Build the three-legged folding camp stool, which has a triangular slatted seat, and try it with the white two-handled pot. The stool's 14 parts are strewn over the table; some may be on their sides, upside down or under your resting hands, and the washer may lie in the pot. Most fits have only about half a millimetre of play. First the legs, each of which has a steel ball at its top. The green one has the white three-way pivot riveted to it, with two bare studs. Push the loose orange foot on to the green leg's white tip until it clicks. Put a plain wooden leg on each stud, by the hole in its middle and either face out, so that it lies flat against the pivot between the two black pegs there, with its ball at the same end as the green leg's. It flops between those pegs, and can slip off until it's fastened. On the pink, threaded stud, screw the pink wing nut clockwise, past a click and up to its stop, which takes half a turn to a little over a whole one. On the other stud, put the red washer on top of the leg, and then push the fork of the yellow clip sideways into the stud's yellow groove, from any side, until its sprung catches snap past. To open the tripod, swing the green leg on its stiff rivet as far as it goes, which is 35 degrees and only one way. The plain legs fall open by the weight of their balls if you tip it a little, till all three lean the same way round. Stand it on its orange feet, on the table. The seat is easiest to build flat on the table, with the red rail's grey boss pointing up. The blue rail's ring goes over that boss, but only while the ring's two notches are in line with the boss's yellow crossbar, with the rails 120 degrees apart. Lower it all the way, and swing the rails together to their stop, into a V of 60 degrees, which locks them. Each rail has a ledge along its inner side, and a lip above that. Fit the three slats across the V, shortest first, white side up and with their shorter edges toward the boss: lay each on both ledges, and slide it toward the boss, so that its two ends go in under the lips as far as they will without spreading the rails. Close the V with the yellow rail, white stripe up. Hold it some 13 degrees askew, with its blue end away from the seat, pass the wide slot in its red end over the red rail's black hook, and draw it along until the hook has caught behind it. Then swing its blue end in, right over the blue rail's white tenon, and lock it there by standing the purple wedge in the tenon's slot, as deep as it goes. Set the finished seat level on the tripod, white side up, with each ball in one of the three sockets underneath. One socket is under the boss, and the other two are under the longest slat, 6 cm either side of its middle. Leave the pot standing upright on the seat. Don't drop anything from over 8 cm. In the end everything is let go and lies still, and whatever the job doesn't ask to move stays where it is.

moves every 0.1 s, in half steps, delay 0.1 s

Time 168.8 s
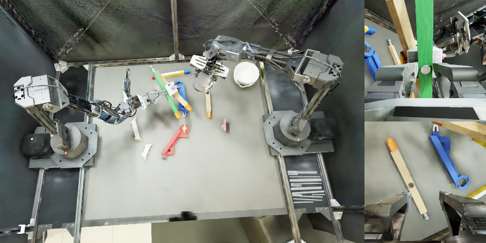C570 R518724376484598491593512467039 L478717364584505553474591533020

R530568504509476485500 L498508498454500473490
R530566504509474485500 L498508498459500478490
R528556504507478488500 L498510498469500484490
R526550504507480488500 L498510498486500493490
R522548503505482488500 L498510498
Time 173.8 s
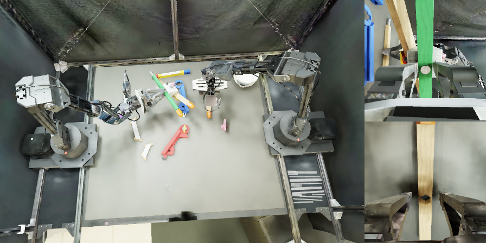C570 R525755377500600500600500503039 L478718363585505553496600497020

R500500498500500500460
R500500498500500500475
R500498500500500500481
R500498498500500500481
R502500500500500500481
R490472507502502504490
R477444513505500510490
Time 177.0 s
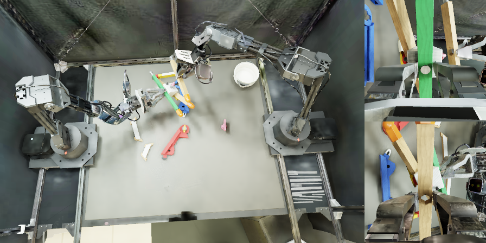C570 R492705370452582469582555515020 L478718363585505553496600497020

R489498487
R491496487
R493494490
R493494490
R493494490
R495496490
R494496494
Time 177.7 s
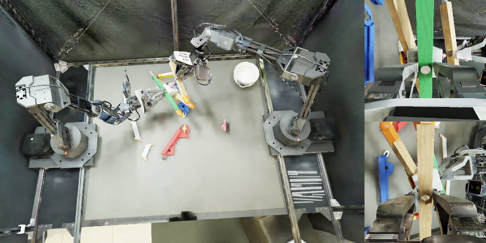C570 R490706369451581468582555515020 L478718363585505553496600497020

R498496500
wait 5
R496504500
R492508500498498500490
R490514497
R488514495
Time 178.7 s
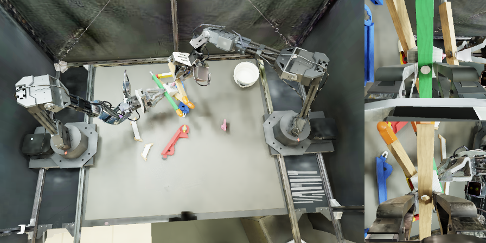C570 R489707368451581467582555515020 L478718363585505553496600497020

R492508496
R494502498
R496500498
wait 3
R496506496
R494512494
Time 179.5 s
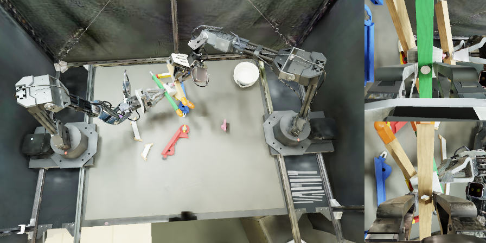C570 R488708368451581467582555515020 L478718363585505553496600497020

R497510490
R499510488
R494500494500500500490
R488492499502500502490
R488492505
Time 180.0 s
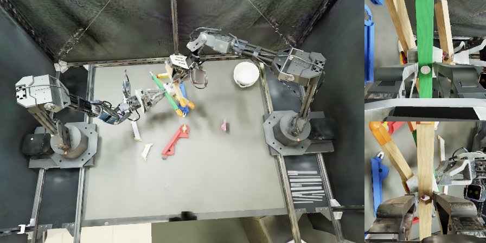C570 R487708367451581467581556516020 L478718364585505553496600497020

R490494505
R492496504 L504498498
R492498506 L504500498
R498508500498502500490 L504498496
R506520496496502498490 L504498494
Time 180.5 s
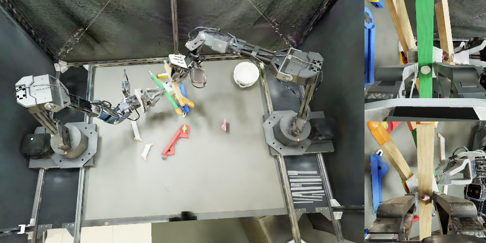C570 R486709368451581468581556517020 L477718364584505554496600497020

R508506494498502500490 L504500494
R510494493500502502490 L504500496
R511488491
R509486489
R500480492504500504490
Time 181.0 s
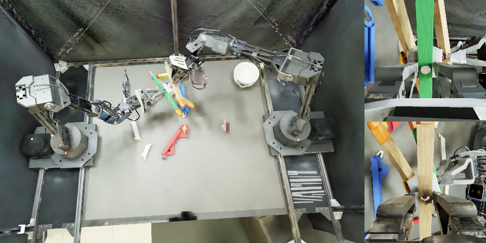C570 R486710367450581468581556516020 L477718364585505553495600497020

R492472494504500506490
R490486495502500502490
R486498497500500500490
R484500497
R484498497
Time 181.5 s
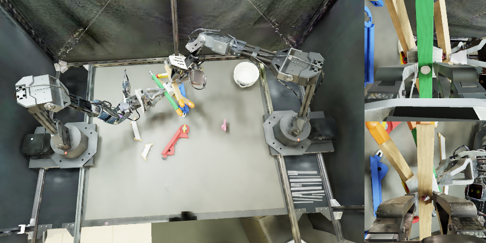C570 R486710367451581469581556516020 L477718364584505554496600497020

R489506491 L502500496
R491512485498498500490 L502498494
R493518484 L504498494
R495520482496498498490 L504498494
R497522480 L504498494
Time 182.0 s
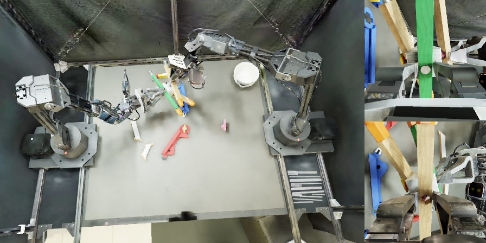C570 R485711368451581469582556516020 L477718365584506554495600496020

R495524478 L502496494
R493526476 L502494494
R494526474 L504492494
R496526474 L504490494
R496522474496496496490 L504488496
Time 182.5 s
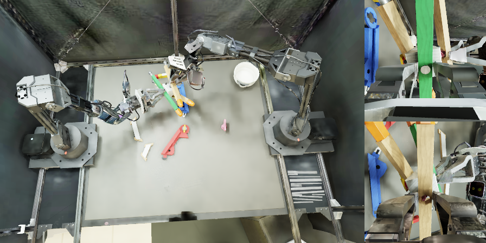C570 R485712368450581469581556515020 L477720364584508554494600496020

R496520474496496496490 L504486496
R496520474496496496490 L504484496
R496518474496496496490 L504484496
R496516474 L504484496
R496516474 L504484496
R496516474 L504484496
R491504479496496498490 L504484496
R489492483496496500490 L504484496
R493488488494496498490 L504484496
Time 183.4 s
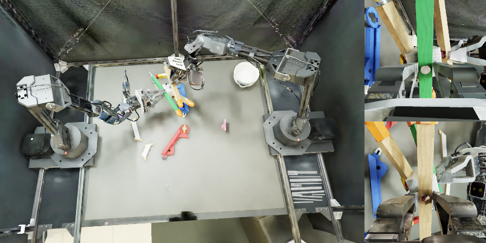C570 R485713368451581468582556515020 L477720364584508554493600495020

R496484492492496496490 L504484496
R500488492490498495490 L504486498
R504492494490498493490 L504488498
R506494496490500493490 L504490500
R506496498492500496490 L502492500
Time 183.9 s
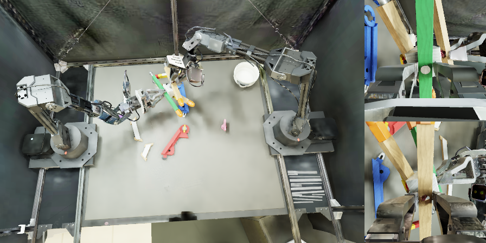C570 R485711368455581463584553514020 L477719364585507553495600497020

R506494502492502498490 L500492502
R504492504494502498490 L498494504
R504494504 L498496504
R504498504 L498498504
R504498504 L498500504
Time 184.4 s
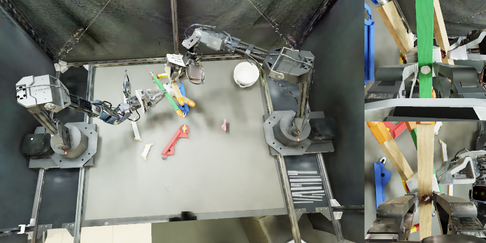C570 R486710367457581460585552512020 L478718363585505553495600497020

R504500504 L498500504
R504500504
R504500504
R504500504
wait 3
R504500500498500496490
R506502500494498494490
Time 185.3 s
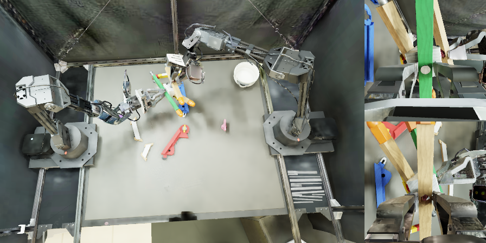C570 R486710367457581460585551511020 L478718363585505553496600497020

R504502502
hold
hold
hold
R500496500
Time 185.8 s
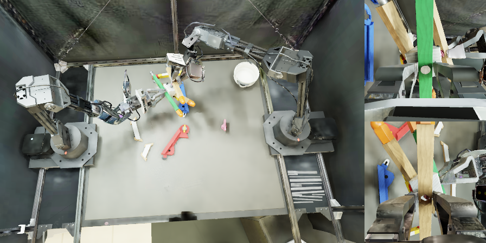C570 R487710368459581458586550511020 L478718363585505553496600497020

R500490500502500502490
R500486500
R502482500504500504490
R504480498
R502480496
R502480496
R500488496
